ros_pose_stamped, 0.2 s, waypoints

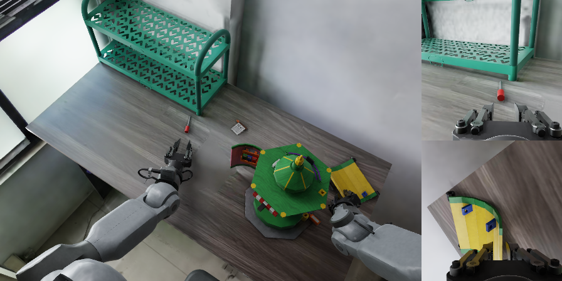R 655 -74 30, 70 12 -70, -66 48 -58, 22. L 537 471 29, 86 37 -34, 40 -92 0, 35. Camera 62 53 1073, 43 28 -86, 54 -84 0
right_pose: {position: {x: 0.6548, y: -0.0741, z: 0.0299}, orientation: {x: -0.488, y: 0.783, z: -0.148, w: 0.357}}
right_gripper: {position: 0.0220}
left_pose: {position: {x: 0.5373, y: 0.4708, z: 0.0289}, orientation: {x: -0.801, y: -0.166, z: -0.564, w: 0.116}}
left_gripper: {position: 0.0348}

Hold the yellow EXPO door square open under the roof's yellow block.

right_pose: {position: {x: 0.6545, y: -0.0744, z: 0.0297}, orientation: {x: -0.488, y: 0.783, z: -0.148, w: 0.356}}
right_gripper: {position: 0.0197}
left_pose: {position: {x: 0.5372, y: 0.4708, z: 0.0289}, orientation: {x: -0.801, y: -0.165, z: -0.564, w: 0.116}}
left_gripper: {position: 0.0337}
